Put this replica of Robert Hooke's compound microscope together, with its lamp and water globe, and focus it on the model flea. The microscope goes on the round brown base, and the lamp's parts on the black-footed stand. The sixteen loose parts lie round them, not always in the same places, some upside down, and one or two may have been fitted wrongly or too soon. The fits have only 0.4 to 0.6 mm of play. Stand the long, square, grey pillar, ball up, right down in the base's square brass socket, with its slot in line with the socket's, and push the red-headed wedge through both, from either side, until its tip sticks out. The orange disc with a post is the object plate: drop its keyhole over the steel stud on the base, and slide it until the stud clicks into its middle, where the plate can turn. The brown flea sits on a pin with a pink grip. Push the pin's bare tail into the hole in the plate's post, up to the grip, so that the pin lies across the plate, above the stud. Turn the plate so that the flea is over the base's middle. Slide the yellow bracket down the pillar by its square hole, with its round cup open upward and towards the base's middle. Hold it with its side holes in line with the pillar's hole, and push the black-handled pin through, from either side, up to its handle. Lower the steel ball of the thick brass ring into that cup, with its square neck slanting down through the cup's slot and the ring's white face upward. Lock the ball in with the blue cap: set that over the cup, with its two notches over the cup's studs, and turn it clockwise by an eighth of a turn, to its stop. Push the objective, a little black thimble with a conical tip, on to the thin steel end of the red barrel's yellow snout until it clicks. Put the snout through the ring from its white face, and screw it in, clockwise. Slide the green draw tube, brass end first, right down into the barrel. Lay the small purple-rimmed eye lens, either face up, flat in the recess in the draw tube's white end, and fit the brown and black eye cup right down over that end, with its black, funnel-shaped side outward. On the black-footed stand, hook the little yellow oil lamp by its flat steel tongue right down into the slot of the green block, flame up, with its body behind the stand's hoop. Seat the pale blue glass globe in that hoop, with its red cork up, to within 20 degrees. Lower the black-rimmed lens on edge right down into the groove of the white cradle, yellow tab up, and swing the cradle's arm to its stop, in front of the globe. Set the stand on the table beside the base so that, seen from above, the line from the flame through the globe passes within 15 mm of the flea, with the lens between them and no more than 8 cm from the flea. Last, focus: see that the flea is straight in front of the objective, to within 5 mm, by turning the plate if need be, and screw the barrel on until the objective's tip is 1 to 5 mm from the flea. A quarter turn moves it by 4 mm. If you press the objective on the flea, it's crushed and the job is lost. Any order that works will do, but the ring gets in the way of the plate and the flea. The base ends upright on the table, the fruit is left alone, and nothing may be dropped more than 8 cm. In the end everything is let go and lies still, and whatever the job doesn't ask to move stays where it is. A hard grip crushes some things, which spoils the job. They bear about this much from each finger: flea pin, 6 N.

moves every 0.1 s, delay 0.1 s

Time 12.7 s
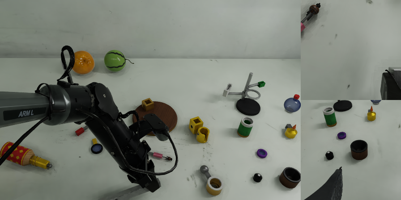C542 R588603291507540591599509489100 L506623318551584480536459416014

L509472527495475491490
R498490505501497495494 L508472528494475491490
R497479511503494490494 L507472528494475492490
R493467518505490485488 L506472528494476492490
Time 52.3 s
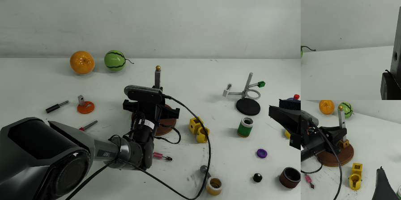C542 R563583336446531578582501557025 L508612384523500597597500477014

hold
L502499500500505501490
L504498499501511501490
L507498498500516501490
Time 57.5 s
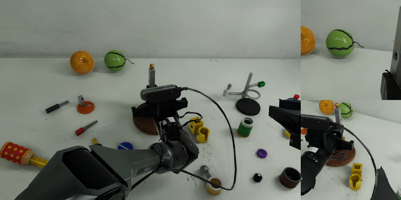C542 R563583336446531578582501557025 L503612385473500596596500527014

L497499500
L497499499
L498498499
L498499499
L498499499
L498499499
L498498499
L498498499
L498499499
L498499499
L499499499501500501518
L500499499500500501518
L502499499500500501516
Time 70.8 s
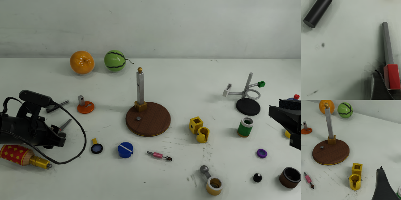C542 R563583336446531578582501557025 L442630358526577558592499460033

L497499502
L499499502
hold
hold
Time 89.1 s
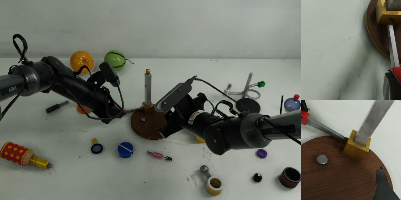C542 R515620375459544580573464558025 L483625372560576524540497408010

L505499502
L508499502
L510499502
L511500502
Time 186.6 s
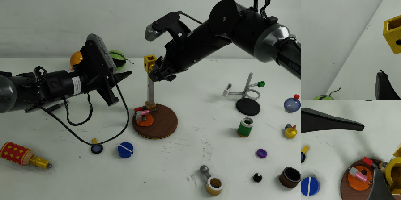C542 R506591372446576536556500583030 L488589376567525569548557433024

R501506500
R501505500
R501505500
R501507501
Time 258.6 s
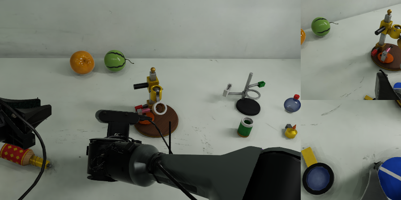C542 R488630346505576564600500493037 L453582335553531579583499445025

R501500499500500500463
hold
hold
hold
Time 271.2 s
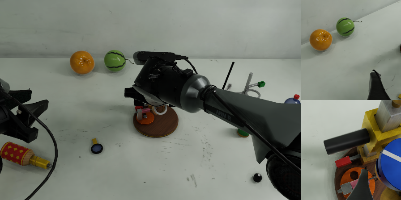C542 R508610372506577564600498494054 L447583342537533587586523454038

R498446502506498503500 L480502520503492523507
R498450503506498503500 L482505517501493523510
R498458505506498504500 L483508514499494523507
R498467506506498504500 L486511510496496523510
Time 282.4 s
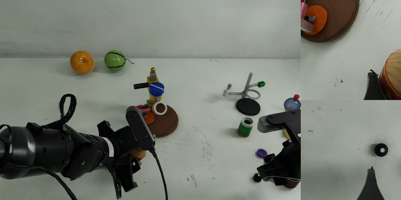C542 R568616322491594533596500527042 L495619333536577552547534418041

L537497501502490473490
L535495499502491473490
L534494498502492474490
L530494497501492474490
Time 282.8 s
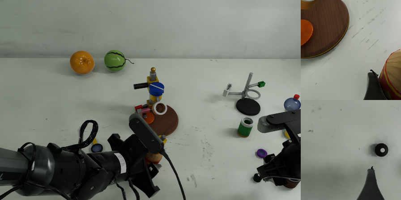C542 R568616322491594533596500527042 L505621332549566557562520424041

L526494497500493476490
L519494499501495482490
L514497501501497487490
L510500503502498491490
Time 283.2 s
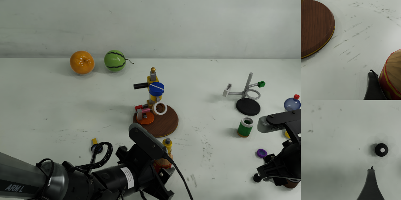C542 R568616322491594533596500527042 L511623330557556560570505428041

L508502503501498493490
L508502502502498494490
L507499502502499495490
L506498503502499496490
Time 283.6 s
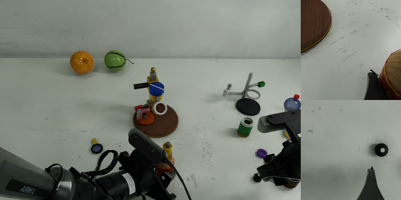C542 R568616322491594533596500527042 L513626330559553561571502430041

L504499504502499496490
L504501505502499497490
L504500504502499497490
L503500503
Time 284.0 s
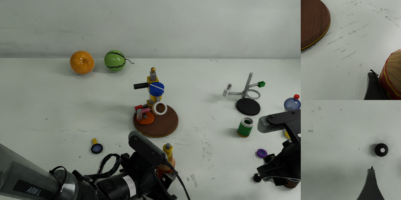C542 R568616322491594533596500527042 L513626330560551562571501430041

L502500503
L502499503
L502499503
L502500502
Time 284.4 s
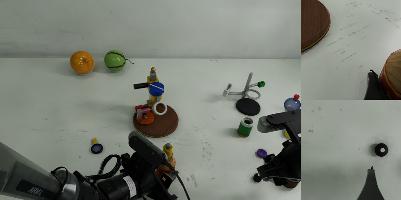C542 R568616322491594533596500527042 L513626330560550562571501430041

L502500502
L502499502
hold
hold
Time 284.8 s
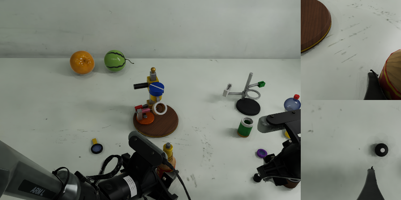C542 R568616322491594533596500527042 L514626331560550562572501430041

hold
hold
R498509504 L501500499500500500514
R497518507 L500500499500500500512
R496526509 L500500498500500500511
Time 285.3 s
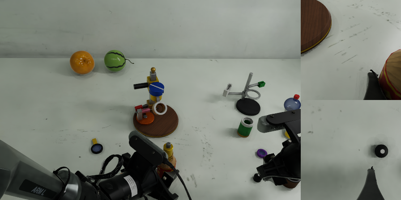C542 R568617322491594534596500527042 L514626331560550563572500431046

R496530509
R496530509 L495497495
R496527509 L491494492
R496519506 L491494492
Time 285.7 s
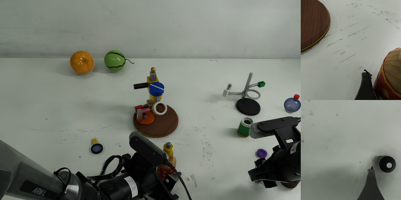C542 R567625325491594533597500526042 L514626330560550562572500431052

R497513503 L490491492
R498509501 L490490492
R498508500 L490490492
R498508499 L491490493
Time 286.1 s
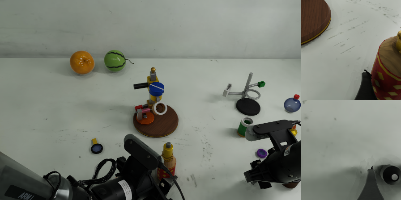C542 R567629327491594534597500526042 L511625327560551562572500431052

R498507499 L492490494
R498507499 L492490494
R498507499 L492490494
R498507499 L493492495
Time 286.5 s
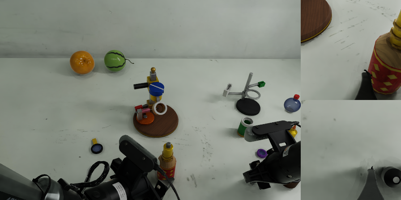C542 R566630327491594534597500526042 L509623325560551562572500431052

R498506499 L495493497
R498505499 L496495498
R498504498 L497495499
R498504498 L497495499
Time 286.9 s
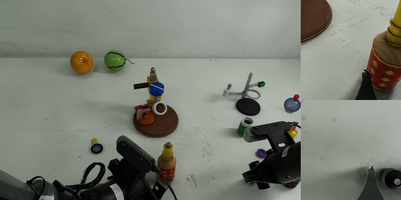C542 R566630327491594534597500526042 L508623324560551562572500431052

R499503499 L498495500
R499502499 L497495500
L498496500
L499497500
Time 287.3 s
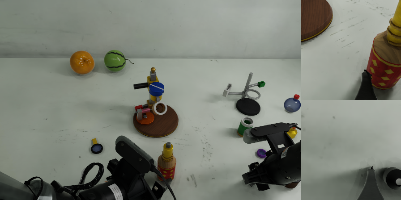C542 R566631327491594533596500526042 L508622324560551562572500431052

L500498500
hold
hold
hold
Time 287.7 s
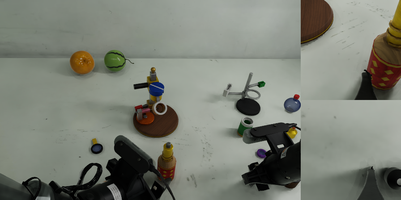C542 R566631327491594533596500527042 L508622324560550563572500431052

R500500500500500500460
R500500500500500500460
R500500500499500500473
R500500500499500500484
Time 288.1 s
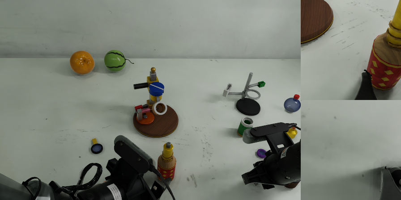C542 R566631327491594533596500527017 L508622324560550563572500431052

R500500500500500500484
R500500500500500500484
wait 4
R499493500 L491488500498501496500
R498486501 L481476500497503491500
R498483501 L480475499496504490500
R489471507500497500490 L474468496494506488500
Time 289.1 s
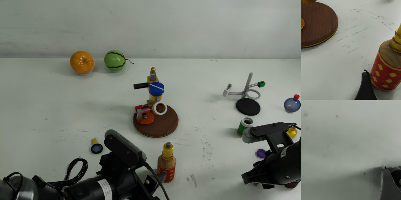C542 R566630327491594532596500526017 L504617325563547561571495430052

R481462513501494500490 L467460495493507485500
R469453517501490500490 L463457493492507483500
R462448517502488500490 L465460490491508484500
R463451512501488499490 L479476491493506490500
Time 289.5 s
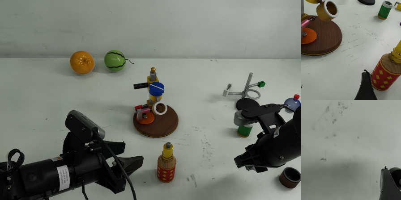C542 R558619331488594531594502533017 L493603324574539555565479427052

R467456507501490499490 L491489493496504495500
R472460504501491499490 L499497498
R482472502501494499490 L500498501
R480475500501493499490 L500499502
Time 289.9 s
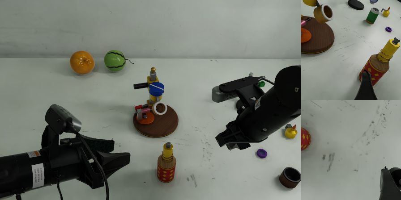C542 R546607334484594530590502544017 L489599322579536550560470426052

R475475498501492499490 L500499502
R470474498501491499490 L500499502
R466481497501490499490 L500499502
R463488496501489498490 L500499502
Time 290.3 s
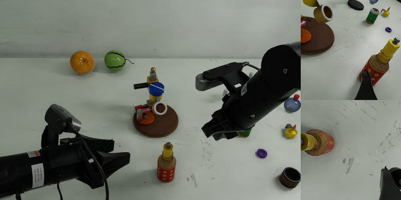C542 R537599334480594529585502552017 L489599322579536550560470426052

R461493495501488498490 L500499502
R474495496501492499490
R477497496501493499490
R479498496501493499490
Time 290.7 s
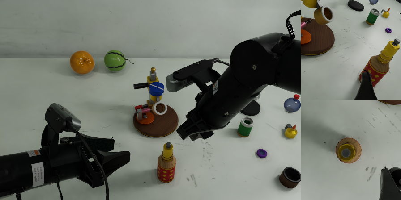C542 R524598332478594526578502562017 L489599322579536550560471426052

R477498495501493499490
R480498495501493499490
R484497496501495499490
R489497498501496500490
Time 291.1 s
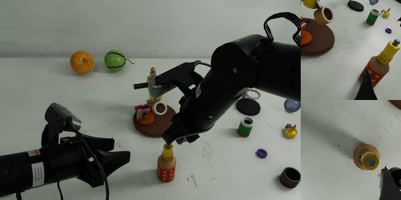C542 R518598330476594524574501567017 L489599322579536550560471426052

R492499499501497500490
R493500499
R493501499502498500490
R492501500502498500490
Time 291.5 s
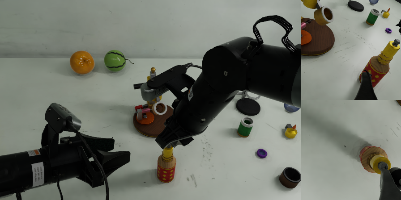C542 R515599329476594523572501569017 L489599322579536550560471426052

R492501501502498500490
R494501502
R496498503
R498496504503500501490
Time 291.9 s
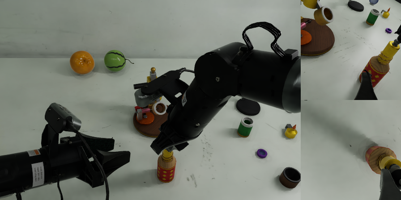C542 R513601328477595522570501571017 L489599322579536550560471426052

R498495505503500501490
R499495505503500501490
R499495504
R499495504
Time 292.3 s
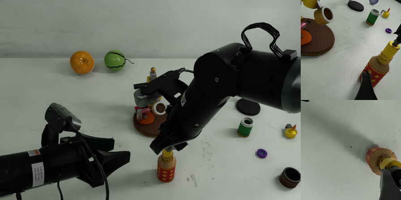C542 R513601328476595522570501571017 L489599322579536550560471426052

R500496503
R500497502
R500498501
hold
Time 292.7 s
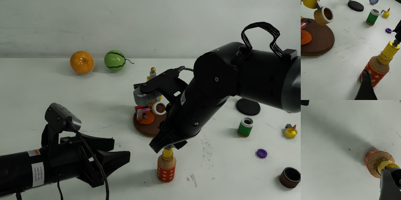C542 R513600329476594524570500571017 L489599322579536550560471426052

hold
hold
hold
R501499500
hold
hold
R501501501
hold
hold
hold
hold
R501501500
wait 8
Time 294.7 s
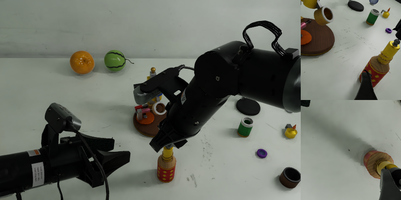C542 R513600329476594524570500571017 L489599322579536550560471426052

R501502499
R501503499
R501504499
R500503500
R500503500
R500504500
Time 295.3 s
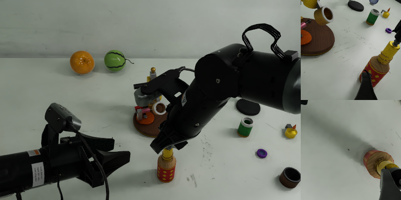C542 R513601329476594524570500571017 L489599322579536550560471426052

R500506500499500500490
R500505500
R500504499
R500504499
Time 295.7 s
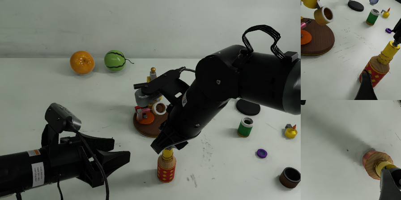C542 R513601330475594525570500572017 L489599322579536550560471426052

R500504499
R499504499
R499504499
R499503499
R499502499
hold
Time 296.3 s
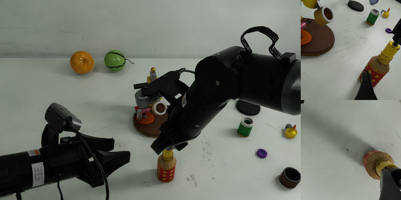C542 R513602329476594524570500571017 L489599322579536550560471426052

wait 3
R500502500
R500504500
R500506500
R500508500
R500506500
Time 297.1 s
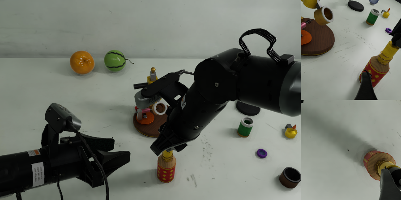C542 R513603330475594524570500571017 L489599322579536550560471426052

R501505499
R501505499
R501503499
hold
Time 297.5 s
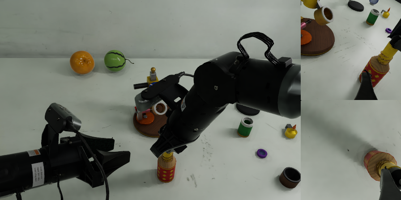C542 R513604329475594524570500571017 L489599322579536550560471426052

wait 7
R500501500499500500514
R500501500500500500509
R500500500500500500507
R500496501
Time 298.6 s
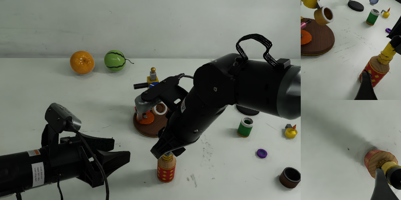C542 R513605329476594523570500572026 L489599322579536550560471426052

R501488501
R502482499
R505471495
R508460493
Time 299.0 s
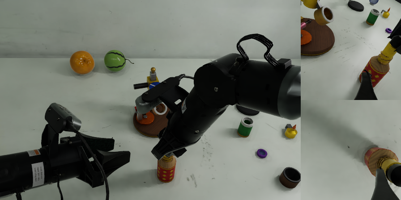C542 R514604328476594523570500572026 L489599322579536550560471426052

R507467495
R504478498
R502488500
R501491501
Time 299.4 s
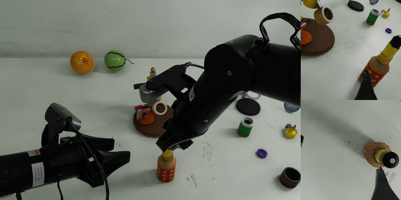C542 R515597327476594523570501572026 L489599322579536550560471426052

R501491501
R501491501
R501492501
R501495501
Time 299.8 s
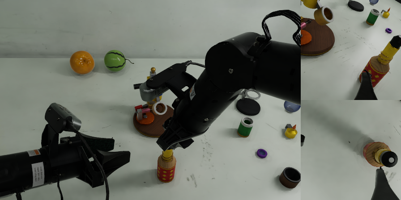C542 R515595327475594523570500572026 L489599322579536550560471426052

R500497500
hold
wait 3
R509500512504504501500
R519499524509508501500 L500501501
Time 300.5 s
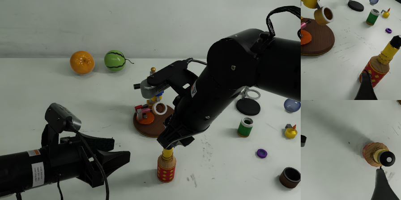C542 R515595327475594524570501571026 L489599322579536550560471426052

R518500524509508501500
R522500528510509500500 L508507500502499504505
R526499530512509500500 L516512500504497508505
R529498531513510500500 L520516499505496510500
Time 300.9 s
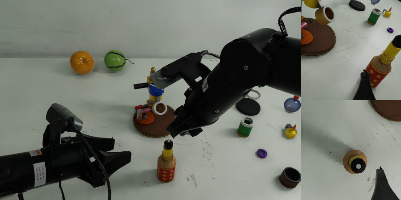C542 R521594334477591534576495564026 L490600323578537551561473426055

R531496532514510501500 L522521497505495512505
R532495532515509501500 L522525495504495513500
R531494531514509501500 L521526494504495513500
R533493530515508501500 L518525494504495513500
